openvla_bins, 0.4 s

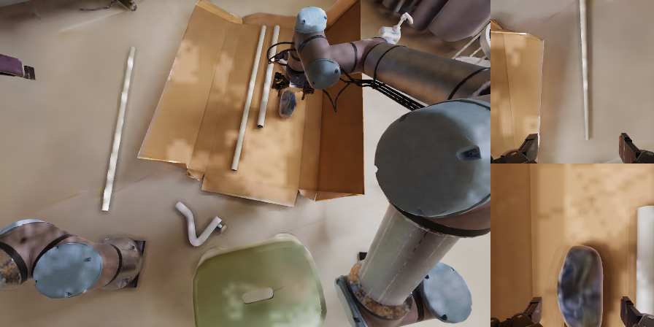R 174 -260 826, 3 31 95, -98 -17 9, 86. L -466 -179 425, 2 -17 99, -100 -3 2, 88. Camera 756, -2 -35 -94

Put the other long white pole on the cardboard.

128 128 128 128 128 128 252 128 128 128 128 128 128 255
